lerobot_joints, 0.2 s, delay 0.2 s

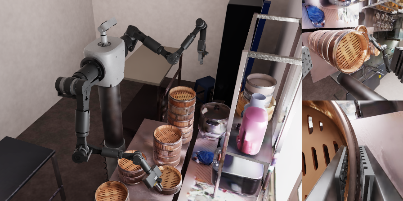R joints -87 68 69 -84 -1 47 38, 545 -392 58, 61 -11 -79, -18 -98 1, 11. L joints -155 -96 65 -86 -28 141 -16, 591 404 637, 12 -66 -74, -5 -75 66, 80. Camera 877 -1473 1540, -29 77 -56, 94 35 0
{"right_j1.pos": -87.3, "right_j2.pos": 68.1, "right_j3.pos": 69.4, "right_j4.pos": -83.7, "right_j5.pos": -0.9, "right_j6.pos": 46.7, "right_j7.pos": 37.9, "right_grip.pos": 14, "left_j1.pos": -154.5, "left_j2.pos": -95.8, "left_j3.pos": 64.9, "left_j4.pos": -86.0, "left_j5.pos": -28.4, "left_j6.pos": 141.5, "left_j7.pos": -15.8, "left_grip.pos": 100}

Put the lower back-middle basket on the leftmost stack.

{"right_j1.pos": -86.4, "right_j2.pos": 65.9, "right_j3.pos": 69.5, "right_j4.pos": -89.5, "right_j5.pos": 2.7, "right_j6.pos": 52.6, "right_j7.pos": 36.1, "right_grip.pos": 0, "left_j1.pos": -154.5, "left_j2.pos": -95.8, "left_j3.pos": 64.9, "left_j4.pos": -86.0, "left_j5.pos": -28.4, "left_j6.pos": 141.5, "left_j7.pos": -15.8, "left_grip.pos": 100}
